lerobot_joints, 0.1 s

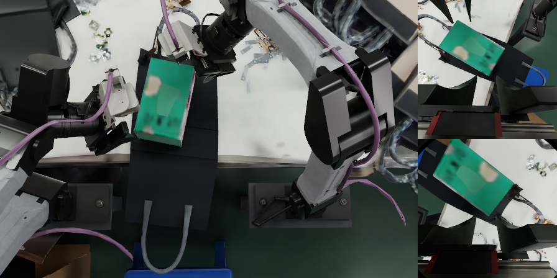R joints 26 109 84 -67 -41 -90, 271 -32 103, -32 57 -76, 90 44 -5, 51. L joints -18 47 32 -41 43 36, 148 106 126, 18 -77 -61, -94 -31 12, 49. Camera 5 -1 852, 16 -7 -99, -1 -100 7
{"right_j1.pos": 26.4, "right_j2.pos": 109.4, "right_j3.pos": 83.7, "right_j4.pos": -67.0, "right_j5.pos": -40.7, "right_j6.pos": -89.6, "right_grip.pos": 58, "left_j1.pos": -18.2, "left_j2.pos": 46.9, "left_j3.pos": 32.0, "left_j4.pos": -40.8, "left_j5.pos": 42.6, "left_j6.pos": 36.1, "left_grip.pos": 56}

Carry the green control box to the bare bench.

{"right_j1.pos": 26.4, "right_j2.pos": 110.3, "right_j3.pos": 84.2, "right_j4.pos": -67.1, "right_j5.pos": -40.7, "right_j6.pos": -89.5, "right_grip.pos": 58, "left_j1.pos": -18.3, "left_j2.pos": 46.5, "left_j3.pos": 31.5, "left_j4.pos": -40.4, "left_j5.pos": 42.1, "left_j6.pos": 36.4, "left_grip.pos": 57}
